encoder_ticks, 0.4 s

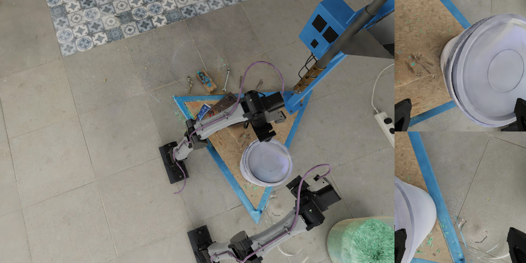R joints 12 118 129 -74 -7 -8, 468 -109 265, 43 22 -88, 38 -92 -4, 89. L joints -1 113 137 -95 19 -4, 395 169 310, 29 -33 -90, -5 -94 33, 90. Camera 42 10 1262, 10 26 -96, 94 -35 0
2186,3388,3521,1208,1967,1958,89,2036,3334,3604,963,2262,2001,90

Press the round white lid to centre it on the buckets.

done
